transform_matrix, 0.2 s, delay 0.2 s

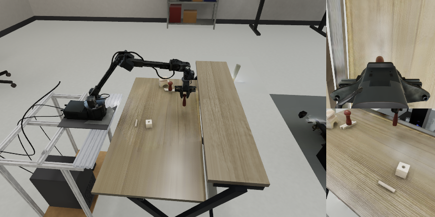R 434 75 99, 0 0 -100, -100 -4 0, 17. Camera 399 -737 671, -7 77 -63, 100 8 -1
matrix: 0.045 -0.999 -0.002 0.434 -0.999 -0.045 0.002 0.075 -0.002 0.002 -1.000 0.099; gripper: 0.017

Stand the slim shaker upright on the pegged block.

matrix: 0.042 -0.999 0.006 0.427 -0.999 -0.042 0.003 0.068 -0.003 -0.006 -1.000 0.101; gripper: 0.000
